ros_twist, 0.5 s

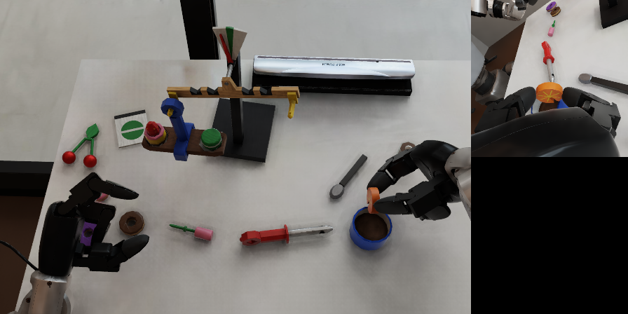R 303 -196 54, -27 86 -42, 83 -1 -56, 32, tips -13 58 126, -14 99 124, -48 37 56. L 259 112 119, 5 -99 14, 76 13 64, 45, tips 25 58 123, 28 112 129, 51 42 48. Camera -3 -26 708, 50 2 -87, -2 -100 -4

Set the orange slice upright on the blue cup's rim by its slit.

right_twist: {linear: {x: 0.000, y: 0.000, z: -0.016}, angular: {x: 0.03, y: -0.01, z: 0.01}}
right_gripper: {position: 0.024}
right_thumb: {thumb_x: 0.000, thumb_y: 0.000, thumb_z: 0.000}
right_index: {index_x: 0.000, index_y: 0.000, index_z: 0.000}
right_middle: {middle_x: 0.000, middle_y: 0.000, middle_z: 0.000}
left_twist: {linear: {x: 0.000, y: 0.000, z: 0.000}, angular: {x: 0.00, y: 0.00, z: 0.00}}
left_gripper: {position: 0.052}
left_thumb: {thumb_x: 0.000, thumb_y: 0.000, thumb_z: 0.000}
left_index: {index_x: 0.000, index_y: 0.000, index_z: 0.000}
left_middle: {middle_x: 0.000, middle_y: 0.000, middle_z: 0.000}
